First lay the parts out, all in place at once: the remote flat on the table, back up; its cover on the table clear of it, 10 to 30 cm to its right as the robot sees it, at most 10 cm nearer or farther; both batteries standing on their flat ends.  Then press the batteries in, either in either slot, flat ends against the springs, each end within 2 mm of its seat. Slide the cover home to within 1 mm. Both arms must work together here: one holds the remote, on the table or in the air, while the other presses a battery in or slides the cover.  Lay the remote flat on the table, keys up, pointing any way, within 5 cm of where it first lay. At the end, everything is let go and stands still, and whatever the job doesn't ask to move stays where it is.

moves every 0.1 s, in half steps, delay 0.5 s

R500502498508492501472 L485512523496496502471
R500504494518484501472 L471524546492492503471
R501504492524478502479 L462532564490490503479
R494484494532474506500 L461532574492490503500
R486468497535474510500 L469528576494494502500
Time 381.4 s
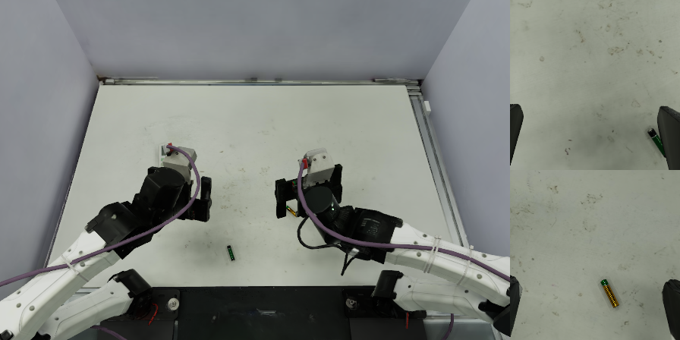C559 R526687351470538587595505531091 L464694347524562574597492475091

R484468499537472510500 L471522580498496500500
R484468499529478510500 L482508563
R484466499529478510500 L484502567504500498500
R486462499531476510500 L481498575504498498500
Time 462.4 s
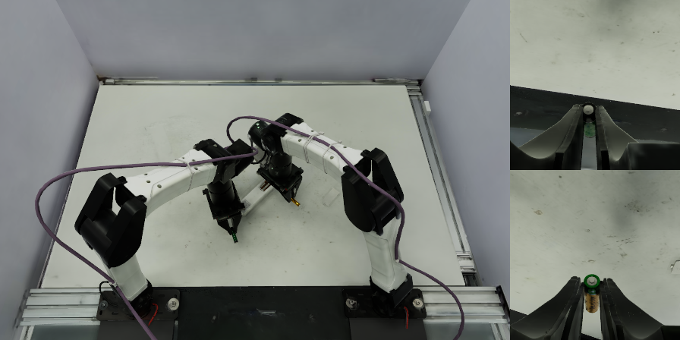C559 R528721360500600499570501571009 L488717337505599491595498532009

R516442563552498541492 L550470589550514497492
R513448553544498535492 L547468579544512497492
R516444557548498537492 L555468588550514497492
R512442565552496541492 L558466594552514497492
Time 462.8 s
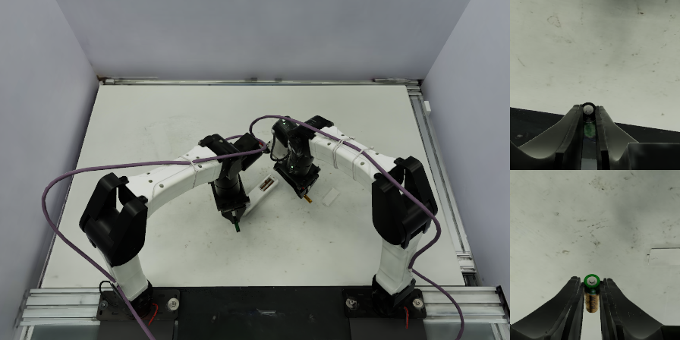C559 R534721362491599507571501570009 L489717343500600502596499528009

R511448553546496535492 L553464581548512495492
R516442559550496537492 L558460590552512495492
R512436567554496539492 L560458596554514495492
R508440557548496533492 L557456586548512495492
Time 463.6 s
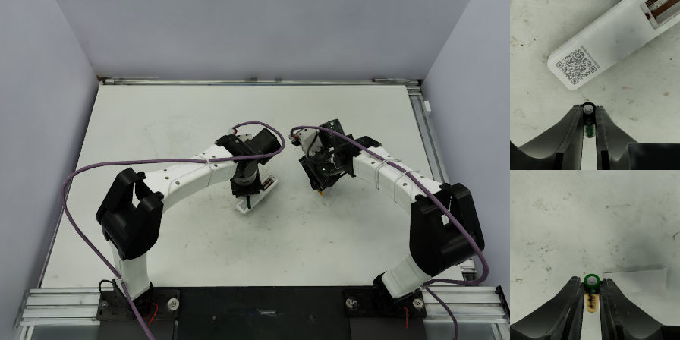C559 R543721370466588533573503568009 L497719361497594534598497517009

R514422567560496536492 L568446598559512494492
R510426557554494531492 L563442588553512491492
R518424559556496534492 L566442592557512492492
R518416565562496534492 L568440596559512494492
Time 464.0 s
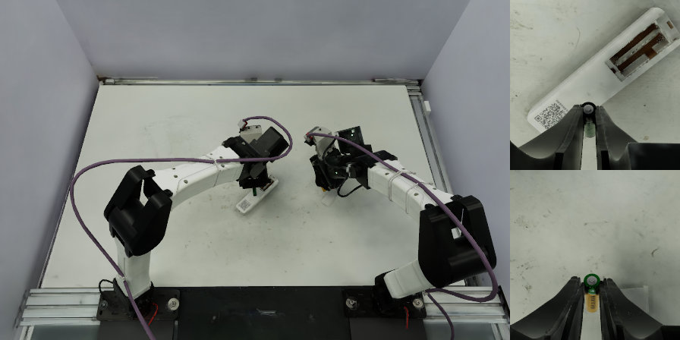C559 R548722374455577545575505566009 L502719373498585552599496510009

R514418557556496530492 L561444582551510493492
R520420557556496532492 L563446584552510495492
R520418561560496534492 L565442588557512494492
R519428553552496529492 L559436578553510491492
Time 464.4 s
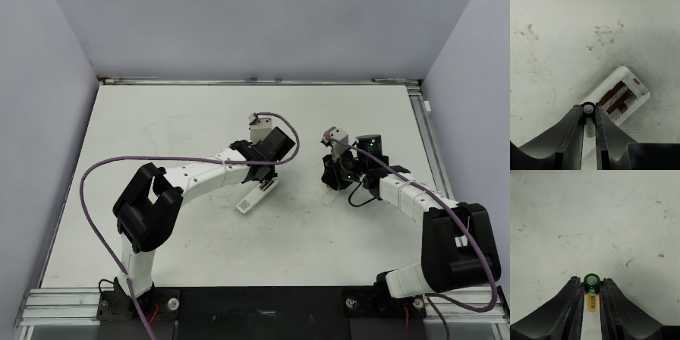C559 R552722378446564555575507565009 L507719383500575566600496504009

R525444550550498531492 L563436584557512492492
R523440554556498534492 L563434588559512494492
R519438547552498527492 L555436576551510493492
R518458539545498521492 L555448578553508493492
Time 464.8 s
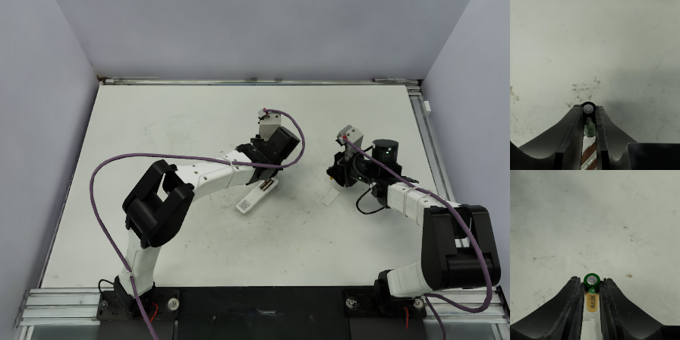C559 R555719384439545565575505566009 L512720393503563578600499498009

R510460535545498513492 L557444582555510489492
R508460531540498509492 L556434572551508487492
R507478520530498506492 L545448557543506485492
R509470523530500502492 L535444544535502482492
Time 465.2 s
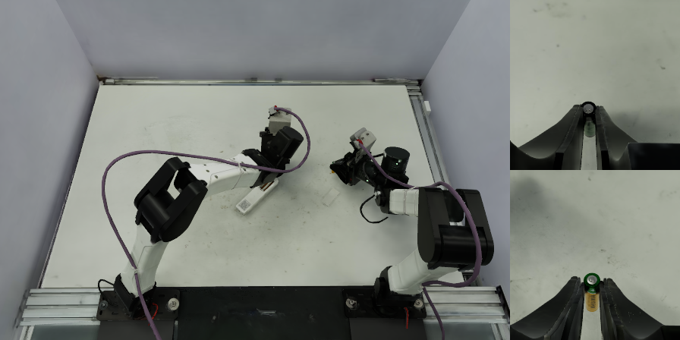C559 R559724388435528571575509565009 L518721403508547588600502490009

R509470523528500500492 L532438538531500480492
R509478519522500499492 L524450532525498482492
R509474519520500499492 L520458525521498483492
R509478517518502499492 L519460523519498483492
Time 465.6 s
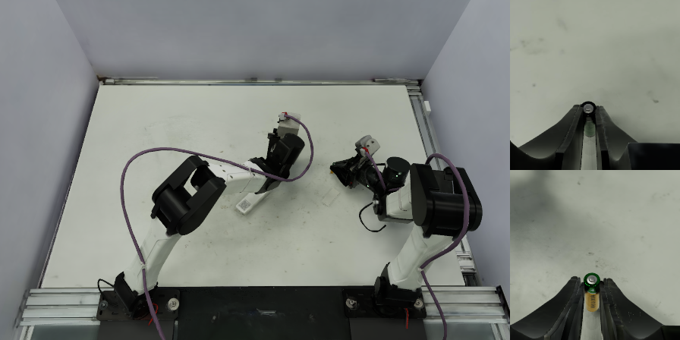C559 R560727389433519572574509566009 L523728409512537592598508485009

R511482515514502499492 L517466519515498485492
R511482515512504501492 L515466517513498487492
R511482513508504501492 L513472515511500489492
R511482511506504500492 L511478513511500491492
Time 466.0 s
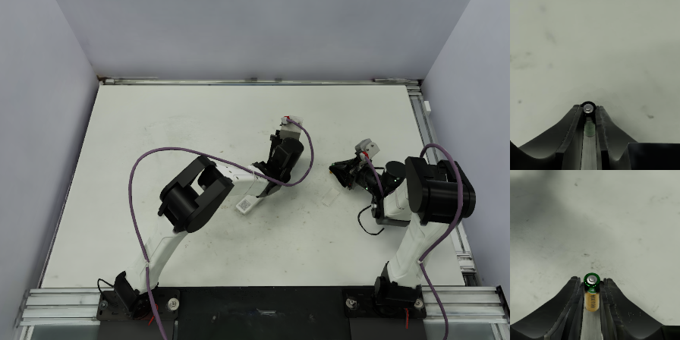C559 R559729390432514572573505568009 L525729412513530594599506484009

R511482511504504500492 L511484511509500491492
R511482511504504500492 L511488511508500493492
R511482511504504500492 L509488509506500492492
R511484511504504500492 L508488506504500494492
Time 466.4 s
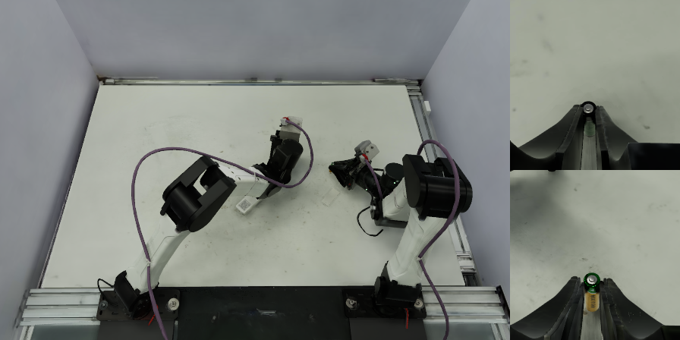C559 R559729391432512572573502568009 L525729413513527595599504485009

R509484511 L508488506
R505484508 L508488506
R503484508 L508488506
R501484508 L508488504
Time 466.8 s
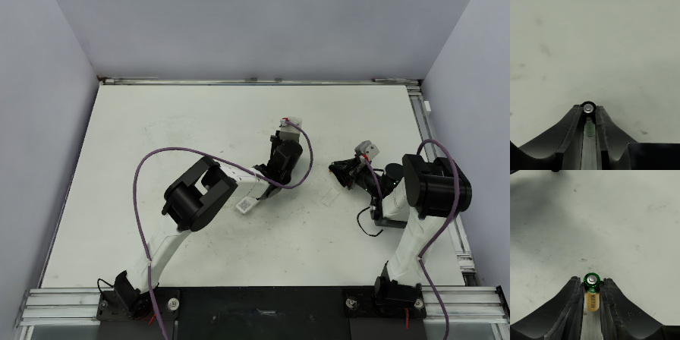C559 R559729391432511572573502568009 L526729414513524596599502486009

R501484508 L508488506
R501486508506500498492 L508490506
R502490506 L508490504
R500494504 L506490504
